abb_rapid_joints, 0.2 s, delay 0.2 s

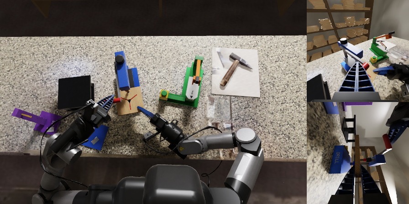R joints -66 -47 92 -118 56 47 -62, 401 113 108, 58 81 -1, 0 0 100, 14. L joints 3 59 34 -140 81 52 91, 409 223 249, 80 -54 -26, -56 -83 0, 0. Camera 147 1 1083, 28 5 -96, 2 -100 -4
T_ROB_R: MoveAbsJ [-66.2,-46.9,92.1,-117.8,55.8,46.6,-62.2], vmax, fine, tool0;
T_ROB_R: g_MoveTo 14.1;
T_ROB_L: MoveAbsJ [3.1,58.7,33.9,-139.9,81.2,52.4,91.0], vmax, fine, tool0;
T_ROB_L: g_MoveTo 0.0;

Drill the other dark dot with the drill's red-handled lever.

T_ROB_R: g_MoveTo 0.0;
T_ROB_L: MoveAbsJ [0.1,62.1,35.7,-138.8,83.0,53.7,88.0], vmax, fine, tool0;
